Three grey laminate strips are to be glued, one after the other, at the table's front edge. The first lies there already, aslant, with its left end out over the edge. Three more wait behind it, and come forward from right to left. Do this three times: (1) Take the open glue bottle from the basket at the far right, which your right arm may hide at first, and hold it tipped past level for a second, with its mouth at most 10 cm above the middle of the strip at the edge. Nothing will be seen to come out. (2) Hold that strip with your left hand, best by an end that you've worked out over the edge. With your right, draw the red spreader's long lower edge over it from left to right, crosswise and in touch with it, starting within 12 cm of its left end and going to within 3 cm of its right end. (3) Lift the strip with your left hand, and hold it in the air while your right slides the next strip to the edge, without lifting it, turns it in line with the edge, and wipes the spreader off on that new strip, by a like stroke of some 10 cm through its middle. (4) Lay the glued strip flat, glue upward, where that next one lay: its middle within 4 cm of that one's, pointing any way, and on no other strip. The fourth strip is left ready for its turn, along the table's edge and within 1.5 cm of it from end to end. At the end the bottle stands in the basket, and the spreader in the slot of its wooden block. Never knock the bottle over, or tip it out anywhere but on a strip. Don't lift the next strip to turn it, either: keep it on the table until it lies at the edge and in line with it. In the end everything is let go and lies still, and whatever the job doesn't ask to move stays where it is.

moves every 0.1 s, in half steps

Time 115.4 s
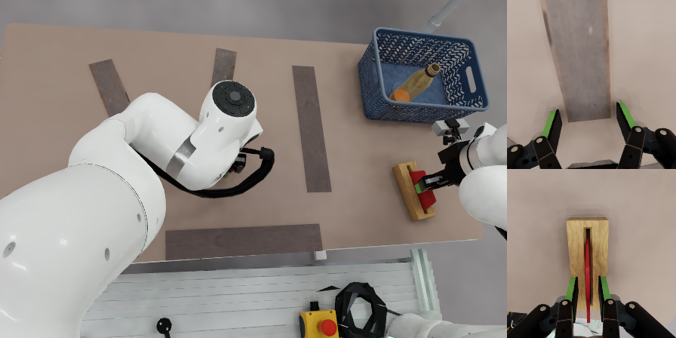C568 R650702316500600500597500525030e657582209 L517715322499600500599501490073e462587238

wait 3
R500480500 L500482500
R500460500 L500464500
R500422500 L497430495500504498500
R500400498 L494410489500508498500
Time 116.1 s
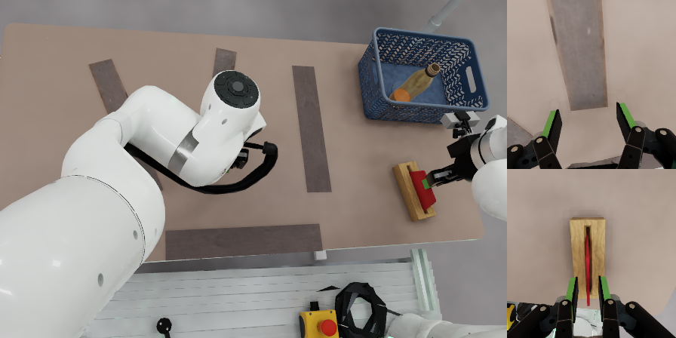C568 R650691317500600500597500525030e657582205 L517706323500600500599500488073e462585232

R501394536512504502540 L472424470500528500500
R500402571524508503540 L452452455498546500500
R498446611536512505540 L443484447498550498500
R496480627542514506540 L445490449500550498500
